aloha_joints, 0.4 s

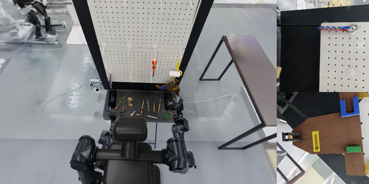R joints 2 -18 -1 -89 22 8 -3, 563 -383 210, 98 -15 -14, -2 -75 66, 50. L joints 21 3 -13 -110 -1 0 12, 459 147 231, 100 -2 -5, -2 -100 2, 107. Camera -149 -43 1369, 55 1 -83, 3 -100 1
[0.369, 0.045, -0.226, -1.920, -0.013, 0.005, 0.207, 1.00, 0.043, -0.317, -0.016, -1.561, 0.388, 0.132, -0.060, 0.47]

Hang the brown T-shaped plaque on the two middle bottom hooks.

[0.369, 0.045, -0.226, -1.920, -0.013, 0.005, 0.207, 1.00, -0.007, -0.343, 0.040, -1.523, 0.431, 0.184, -0.100, 0.45]
